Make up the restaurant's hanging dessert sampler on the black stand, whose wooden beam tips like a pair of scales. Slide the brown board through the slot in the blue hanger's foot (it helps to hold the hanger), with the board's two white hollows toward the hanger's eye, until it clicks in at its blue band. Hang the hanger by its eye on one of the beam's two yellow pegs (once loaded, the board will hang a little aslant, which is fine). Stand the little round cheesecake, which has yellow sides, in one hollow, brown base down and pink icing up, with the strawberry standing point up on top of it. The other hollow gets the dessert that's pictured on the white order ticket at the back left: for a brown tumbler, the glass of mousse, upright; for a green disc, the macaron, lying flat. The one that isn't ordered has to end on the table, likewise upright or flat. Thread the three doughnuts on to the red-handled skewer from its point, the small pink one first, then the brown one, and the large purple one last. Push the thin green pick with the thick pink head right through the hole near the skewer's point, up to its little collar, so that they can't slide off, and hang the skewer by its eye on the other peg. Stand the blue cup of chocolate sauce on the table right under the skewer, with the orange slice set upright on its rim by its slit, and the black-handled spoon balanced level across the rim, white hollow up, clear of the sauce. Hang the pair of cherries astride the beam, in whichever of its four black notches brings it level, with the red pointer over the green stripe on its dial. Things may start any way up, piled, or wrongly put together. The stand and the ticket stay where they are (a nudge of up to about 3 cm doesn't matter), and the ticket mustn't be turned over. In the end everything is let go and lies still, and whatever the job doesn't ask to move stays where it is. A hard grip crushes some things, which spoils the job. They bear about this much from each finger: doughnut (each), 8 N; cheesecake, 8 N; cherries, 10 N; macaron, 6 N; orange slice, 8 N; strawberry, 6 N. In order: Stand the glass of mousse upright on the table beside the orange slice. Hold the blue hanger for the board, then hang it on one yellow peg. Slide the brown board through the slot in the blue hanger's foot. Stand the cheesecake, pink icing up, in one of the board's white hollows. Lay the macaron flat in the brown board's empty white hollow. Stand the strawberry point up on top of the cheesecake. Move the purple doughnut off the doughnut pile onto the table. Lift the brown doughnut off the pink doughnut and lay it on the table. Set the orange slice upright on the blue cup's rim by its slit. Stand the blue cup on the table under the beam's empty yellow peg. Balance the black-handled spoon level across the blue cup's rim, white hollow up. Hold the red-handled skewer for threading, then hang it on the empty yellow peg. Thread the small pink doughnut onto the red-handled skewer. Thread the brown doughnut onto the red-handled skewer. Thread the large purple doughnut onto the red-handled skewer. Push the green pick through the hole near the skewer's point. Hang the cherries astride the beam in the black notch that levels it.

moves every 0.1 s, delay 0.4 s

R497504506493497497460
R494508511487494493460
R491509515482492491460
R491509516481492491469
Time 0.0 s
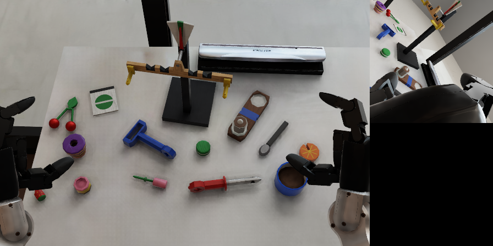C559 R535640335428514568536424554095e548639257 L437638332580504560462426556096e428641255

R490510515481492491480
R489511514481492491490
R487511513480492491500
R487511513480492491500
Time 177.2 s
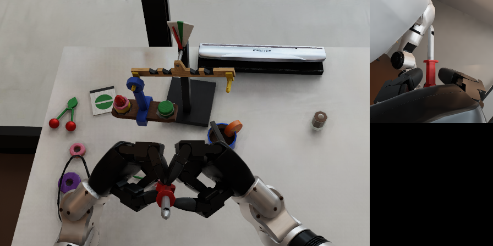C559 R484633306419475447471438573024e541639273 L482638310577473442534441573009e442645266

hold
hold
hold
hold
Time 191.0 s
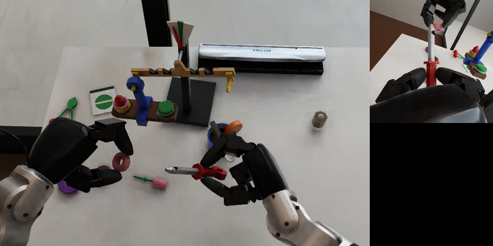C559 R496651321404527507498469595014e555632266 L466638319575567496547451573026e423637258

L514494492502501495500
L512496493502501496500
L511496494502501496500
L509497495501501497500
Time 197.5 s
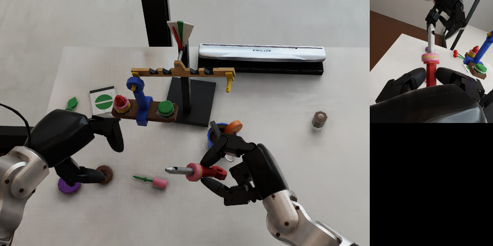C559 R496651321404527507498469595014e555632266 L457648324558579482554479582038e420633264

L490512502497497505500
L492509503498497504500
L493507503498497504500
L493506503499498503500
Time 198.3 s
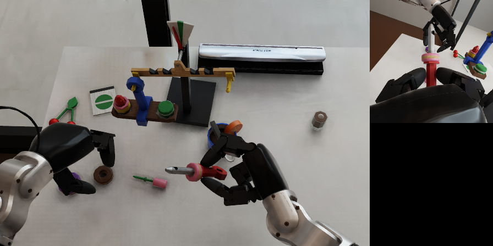C559 R496651321404527507498469595014e555632266 L452660324546585475551497586038e420632265

L496499503
L496498503
L496497503
L496497503
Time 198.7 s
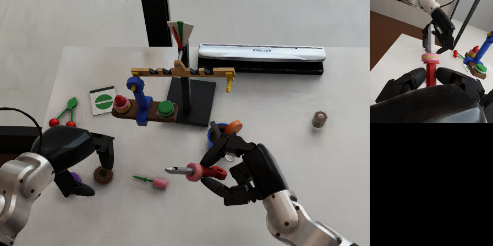C559 R496651321404527507498469595014e555632266 L451663324544586473551501586038e420632266

L496498503
L496498502
L498499501
hold
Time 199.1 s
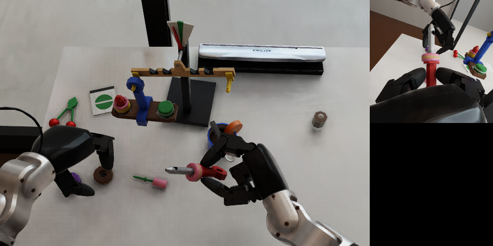C559 R496651321404527507498469595014e555632266 L451663324544586473550501586038e420632266

hold
hold
L500505508501500500509
L501509514501501499509
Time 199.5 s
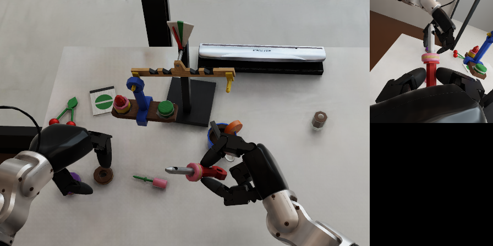C559 R496651321404527507498469595014e555632266 L450662325544586474549501587038e420632267

L501512515500501499508
L503515506499501500507
L503515500499501500506
L504512498500501500505
L504511498500501500505
L504511498499501500505
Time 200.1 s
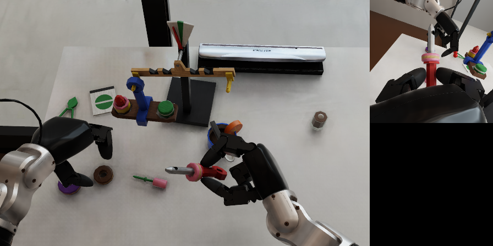C559 R496651321404527507498469595014e555632266 L450664330544586475549500587042e421632270

L504511498499501500505
L504511498499501499505
L504507499500501499505
L504504499
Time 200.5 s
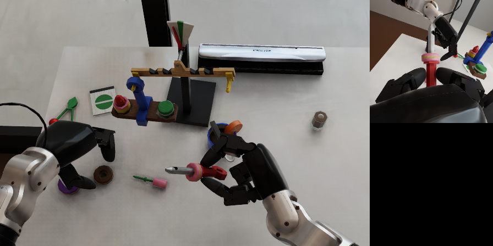C559 R496651321404527507498469595014e555632266 L450668330544587476549500587043e422633270

L504501499
L504501499
L504501499
L503501499
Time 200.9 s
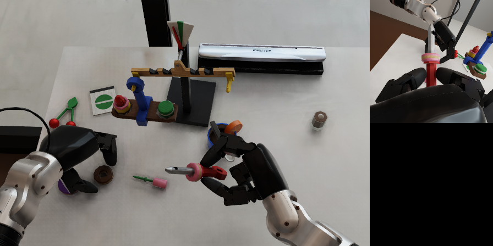C559 R496651321404527507498469595014e555632266 L450671329544586475549500587043e423634270

L502501500
hold
hold
hold
hold
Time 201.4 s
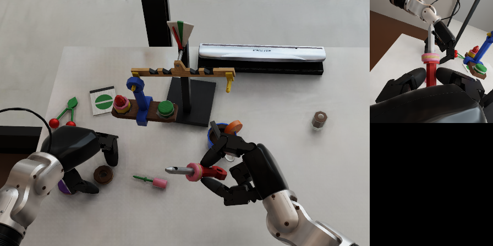C559 R496651321404527507498469595014e555632266 L451671329544586475550500587043e423634270

L501500500500500500495
L500500500500500500495
L500500500500500500495
L500500500500500500495
L500500500500500500495
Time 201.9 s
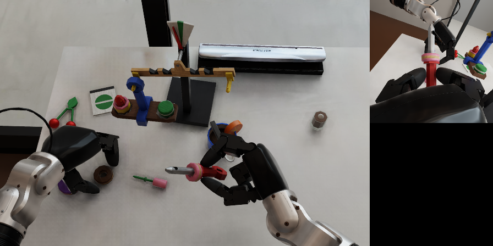C559 R496651321404527507498469595014e555632266 L451671329544586475550500587043e423634271

L500500500500500500495
L500500500500500500495
L500500500500500500495
L500500500500500500495
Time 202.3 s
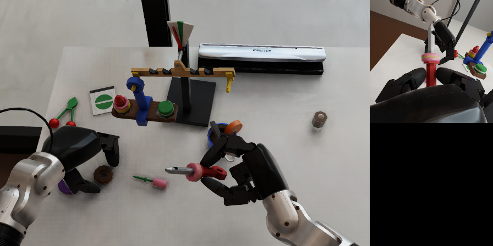C559 R496651321404527507498469595014e555632266 L451671329544586474550500587041e423634271

L500500500500500500495
L500500500500500500495
L500500500500500500495
L500500500500500500495
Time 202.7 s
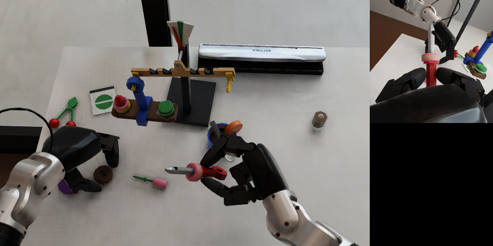C559 R496651321404527507498469595014e555632266 L451671329544586474550500587036e423634271

L500500500500500500495
hold
hold
hold
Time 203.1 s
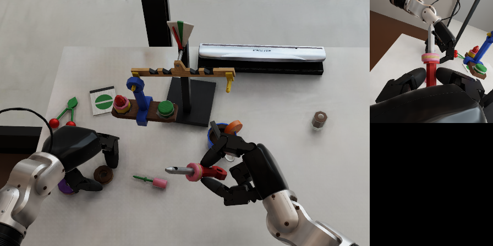C559 R496651321404527507498469595014e555632266 L451671329544586474550500587033e423634271

L500500500500500500509
hold
hold
hold
L501487497
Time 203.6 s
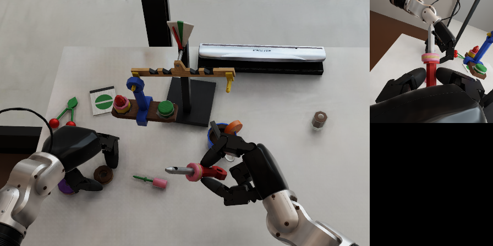C559 R496651321404527507498469595014e555632266 L451671329544586474550500587032e423634271

L502475494
L504466486504501493500
L506463480507503485500
L509462474509504480500
L511459473511505479500
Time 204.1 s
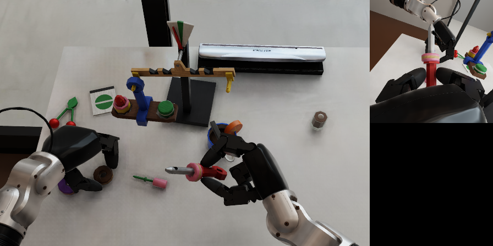C559 R496651321404527507498469595014e555632266 L452669328543587474551501586032e423634269

L515459475512505479500
L517459479512505479500
L523461484512505479500
L527463487511505479500
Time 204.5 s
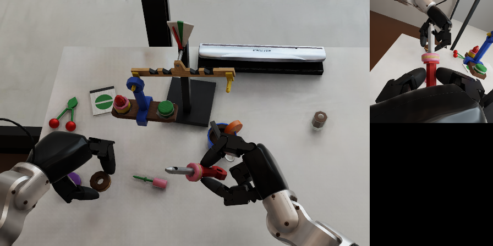C559 R496651321404527507498469595014e555632266 L454657319558578478552485584032e419633260

L533466493511505479500
L537468498510505480500
L542470502509506480500
L545473504508506480500
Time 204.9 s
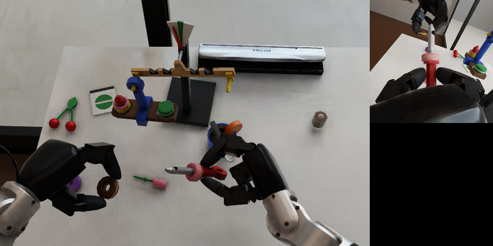C559 R496651321404527507498469595014e555632266 L461645313575564484550462578032e420634253

L529485501504504487500
L513496498500502496500
L503502498
L502502498
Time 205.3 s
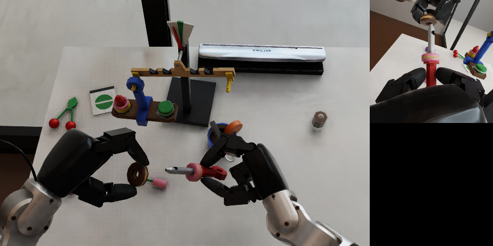C559 R496651321404527507498469595014e555632266 L473634314587548487543442569032e424638255

L502502498
L502502497
L501501498
hold
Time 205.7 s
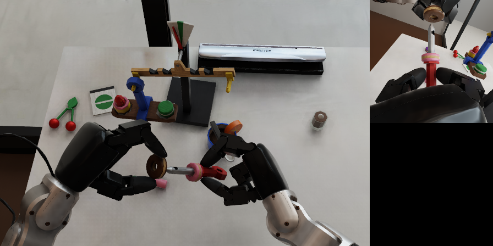C559 R496651321404527507498469595014e555632266 L478631314590541486539437567032e427640258

hold
hold
L502503500500500499500
L503505500499500498500
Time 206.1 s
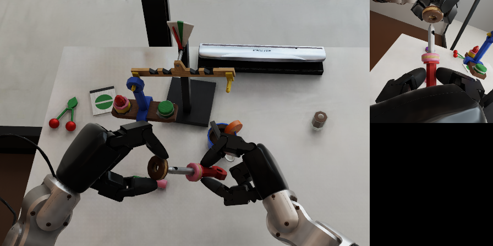C559 R496651321404527507498469595014e555632266 L479631314590541485540438567032e427640258

L503506501
L504505502
L505505502
L506505503
L506505503
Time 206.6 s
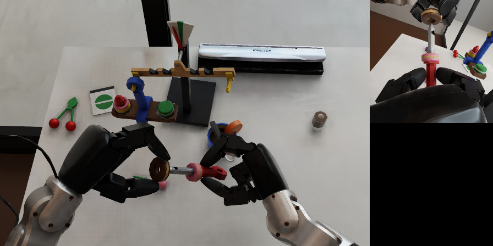C559 R496651321404527507498469595014e555632266 L479633314590540485539438568032e428641258

L506505503
L507505503
L507506502
L506506502
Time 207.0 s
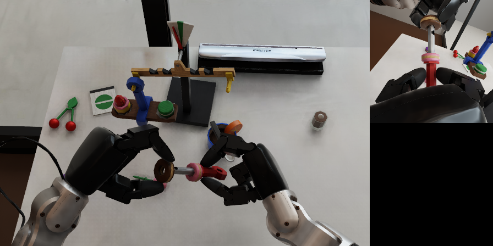C559 R496651321404527507498469595014e555632266 L481635314590540484539438568032e429641258

L506505502
L506506503
L505504502
L503502501
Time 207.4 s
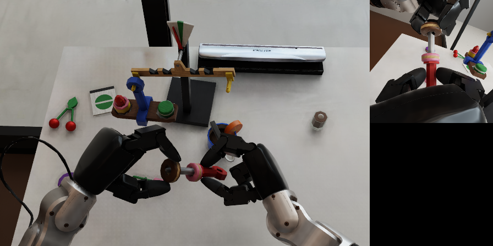C559 R496651321404527507498469595014e555632266 L483637315591540485539438568032e431642259

hold
hold
hold
hold
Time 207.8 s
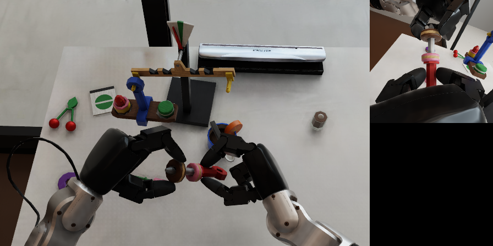C559 R496651321404527507498469595014e555632266 L484638315590540485539438568032e431643259

hold
L500499500500500499522
L500499500500500499522
L500499500500500499515
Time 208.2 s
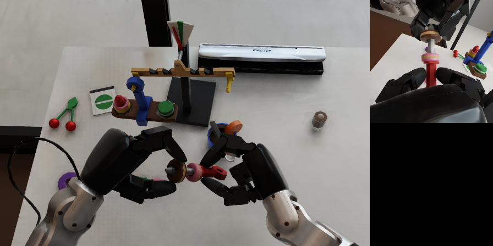C559 R496651321404527507498469595014e555632266 L485638315590540485539438568032e432643259

L500499500500500500510
L500500500500500500508
L500500500500500500506
L500500500500500500506
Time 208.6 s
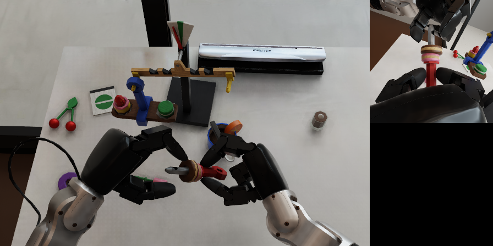C559 R496651321404527507498469595014e555632266 L485638316591540485539438568040e432643259

L500500500500500500505
L500500500500500500505
L500500500500500500505
L486494502500500500505
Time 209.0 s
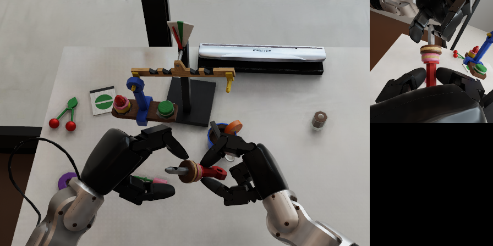C559 R496651321404527507498469595014e555632266 L485638316591540485539438568044e431642259

L473488504500500500505
L476488504
L475494504499500501500
L469501504498500505500
L461508505497500509500
L460511505497500511500
L463511505497500510500
